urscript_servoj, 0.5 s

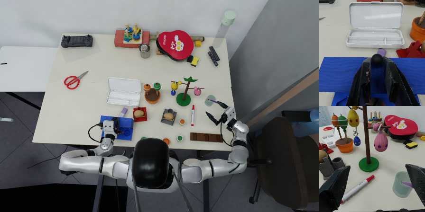R joints -35 -86 65 27 99 -31 61, 324 -279 151, 69 71 -17, 72 -70 -1, 82. L joints -28 109 -91 -43 -65 -46 39, 245 236 104, 93 -4 -36, -4 -100 0, 16. Camera -5 -18 1004, 35 2 -94, 6 -100 0
servoj([-0.6133, -1.5021, 1.1307, 0.4763, 1.7198, -0.5398, 1.0726]) # right
rq_move(1) # right
servoj([-0.4847, 1.9030, -1.5905, -0.7461, -1.1412, -0.8057, 0.6809]) # left
rq_move(206) # left

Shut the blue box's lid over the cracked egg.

rq_move(0) # right
servoj([-0.3812, 1.9673, -1.6838, -0.7806, -0.9432, -0.9543, 0.7597]) # left
rq_move(226) # left
